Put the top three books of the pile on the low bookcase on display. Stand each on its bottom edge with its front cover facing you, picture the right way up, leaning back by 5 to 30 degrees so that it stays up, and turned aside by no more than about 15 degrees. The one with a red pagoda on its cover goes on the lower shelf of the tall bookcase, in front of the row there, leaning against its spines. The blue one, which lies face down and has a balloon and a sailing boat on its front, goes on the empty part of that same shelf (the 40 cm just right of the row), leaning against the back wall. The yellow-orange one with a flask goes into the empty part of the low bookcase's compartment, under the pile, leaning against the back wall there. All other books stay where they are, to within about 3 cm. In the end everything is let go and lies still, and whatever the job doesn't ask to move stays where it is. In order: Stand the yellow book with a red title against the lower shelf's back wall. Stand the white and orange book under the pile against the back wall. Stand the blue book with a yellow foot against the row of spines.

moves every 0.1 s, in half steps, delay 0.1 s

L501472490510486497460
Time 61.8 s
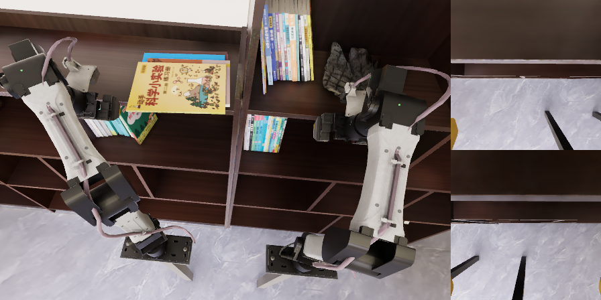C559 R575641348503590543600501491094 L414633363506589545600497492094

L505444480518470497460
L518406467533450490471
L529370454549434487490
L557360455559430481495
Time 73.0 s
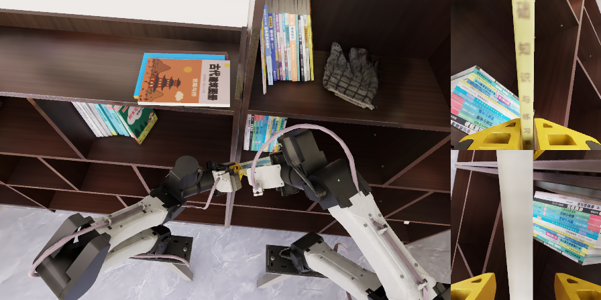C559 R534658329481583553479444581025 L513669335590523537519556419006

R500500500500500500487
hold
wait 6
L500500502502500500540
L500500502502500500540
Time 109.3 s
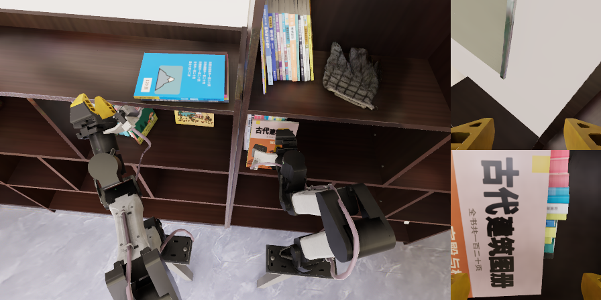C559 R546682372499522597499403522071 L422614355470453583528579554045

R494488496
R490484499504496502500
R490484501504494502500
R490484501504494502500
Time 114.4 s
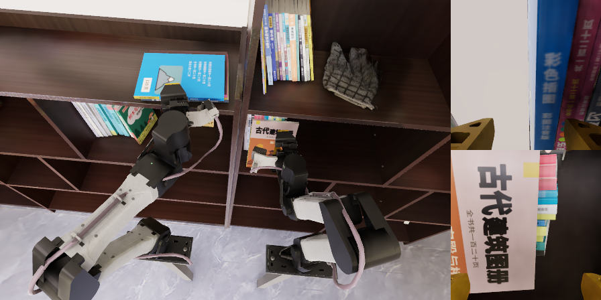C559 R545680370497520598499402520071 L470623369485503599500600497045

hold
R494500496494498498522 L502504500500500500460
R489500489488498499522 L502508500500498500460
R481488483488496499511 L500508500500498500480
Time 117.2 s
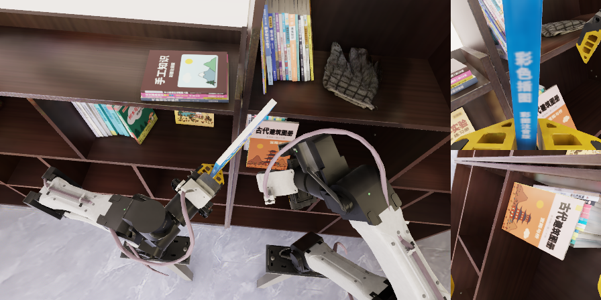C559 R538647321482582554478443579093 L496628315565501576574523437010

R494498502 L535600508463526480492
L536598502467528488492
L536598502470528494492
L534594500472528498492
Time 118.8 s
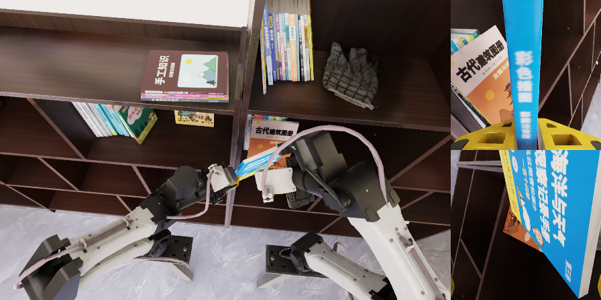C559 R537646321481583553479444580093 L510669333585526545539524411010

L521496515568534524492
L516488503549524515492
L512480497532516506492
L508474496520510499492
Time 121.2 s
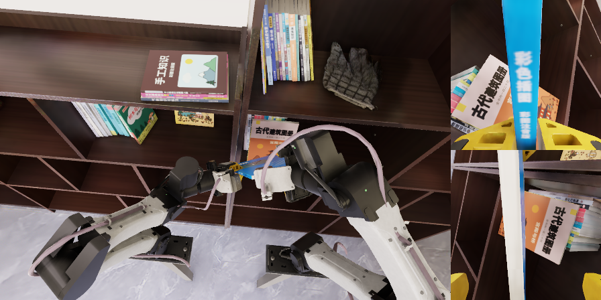C559 R535647324480580556480441578064 L513669335590523537519556420010

R489584525490496497482
R493554510492496498491
R498534500494498498500
R502524496494498498500
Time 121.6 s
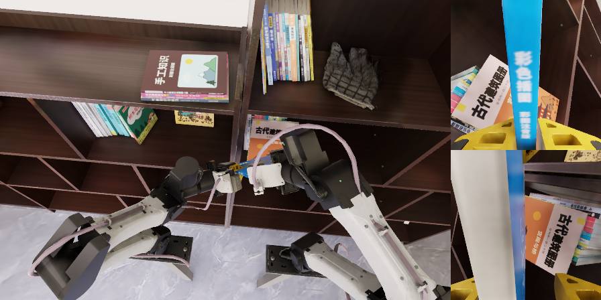C559 R533656330480581554479442579037 L513669335590523537519556420010

R502522496
R502522496
R502522496
R502516498
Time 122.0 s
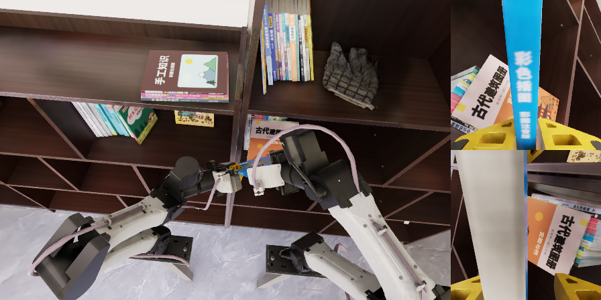C559 R534658329480582553478443579036 L513669335590523537519556420010

R500508498
hold
hold
hold
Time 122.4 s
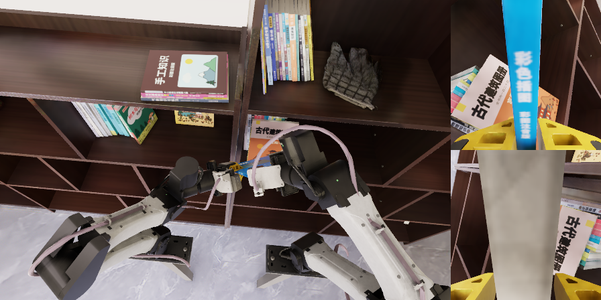C559 R534659329480583552478444580036 L513669335590523537519556419010

hold
R500500500500500500464
R500500500500500500463
R500500500500500500487
R500502498500500500491
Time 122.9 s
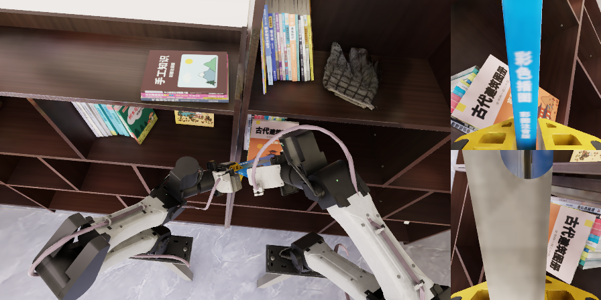C559 R534659330480583553479444580010 L513669335590523537519556419010

R500502498500500500491
R502502498500500500491
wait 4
L500500500500500500536
L500500500500500500536
L500504500498500502524
R498488504 L498518498494500504500
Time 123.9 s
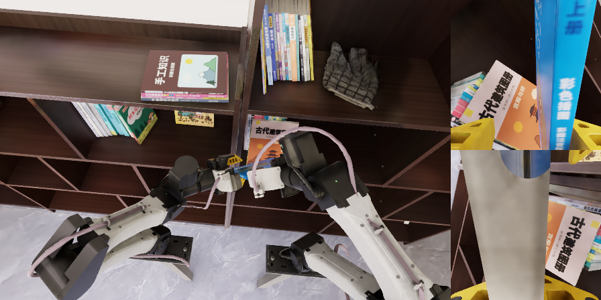C559 R534661328480584551478445581010 L514667336590520538521558421044

R498488504 L498518498494500504500
R498488504 L498518498494500504500
R498488504 L483514491494500504500
R498488504 L469510486496500504500
R498490504 L455496481
R498490504 L450496473
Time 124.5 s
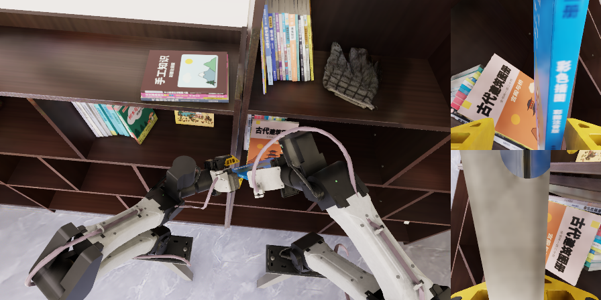C559 R534661329480584551478445581010 L511667335589522539521556420044

R531498508506508496491 L463506476
R563506512507514490491 L477512481502506502500
R599516514511522483491 L489526485498508504500
R619534511511524477491 L495532486496508506500
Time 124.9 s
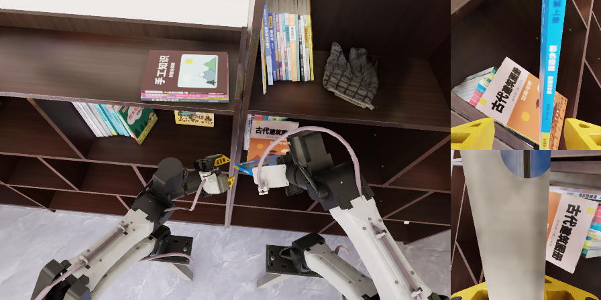C559 R540659331484582556483442580010 L505662333590518540523557422045

R629546509508526473491 L497532488496506506500
R631548506508526473491 L497532490496504506500
R629548509509526475491 L496530492496504504500
R627550509511524477491 L498532492496504506500
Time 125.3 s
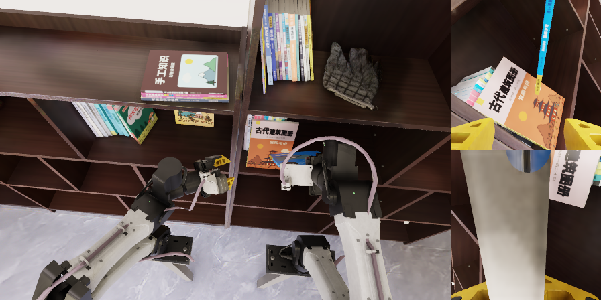C559 R564663334508576564494436577010 L505663332590519539522557421045

R623556519513522483491 L498524494496504504500
R620562527518520491491 L500512496
R595570549518508503491 L498508498
R570580564517498513491 L498506498
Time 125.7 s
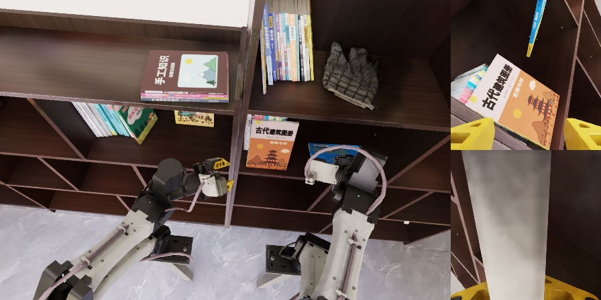C559 R589668339530564571501425567010 L504665332591521537520557420045

R541594578507486524491
R525602583502482530491
R515614579492480533491
R512620571484480531491
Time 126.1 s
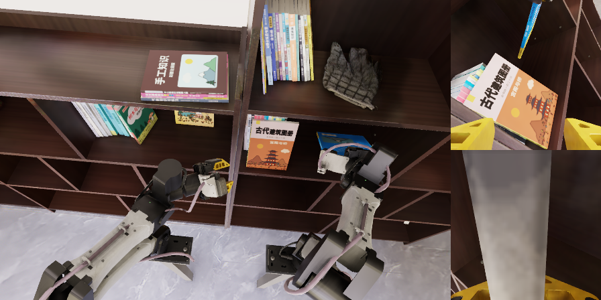C559 R601680354524561576505421562010 L504666331591521537519557420045

R510610566479482525491
R516582571483484515491
R512552571492486506491
R504540568500490502491
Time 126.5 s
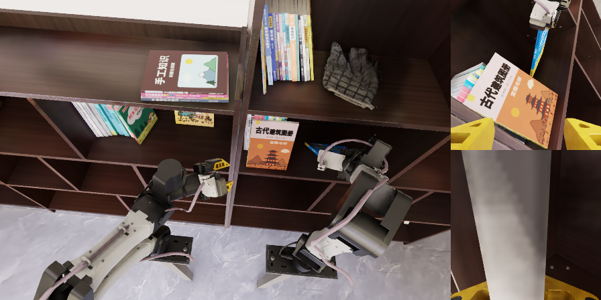C559 R604700363511573567511432573010 L504666331591521537519556420045

R495522544502492502491
R493512522
R494506508
R494506506
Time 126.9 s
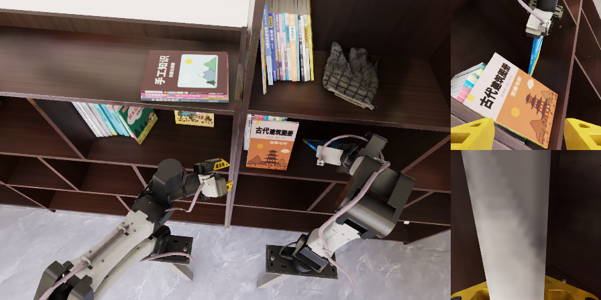C559 R604703369509573568508432572010 L504666331591521537519556420045

R494506506
R494506506
R492506504
R492506502
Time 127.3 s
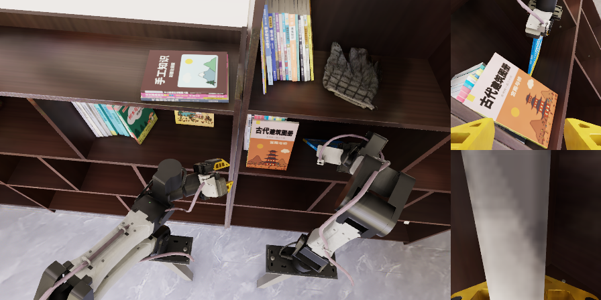C559 R605703370509573568508432572010 L504666331591521537519556420045

R492506500
R492506500
R492506500
R494506500
R494506498
R494504498
R494506496
R494504498
R496504496
R496504496
R496504498
R496504498
R496504498
R496504498
R496504498
R496504498
R496504498
R497484512512500501540
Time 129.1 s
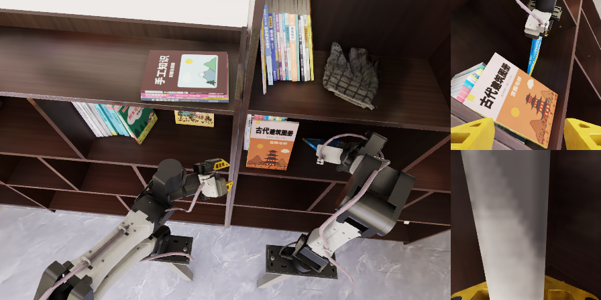C559 R604703370509573568508431572010 L504666331591521537519556420045

R498462526526500500540
R506448530536502496540
R511444523538504492525
R515440517536506492516
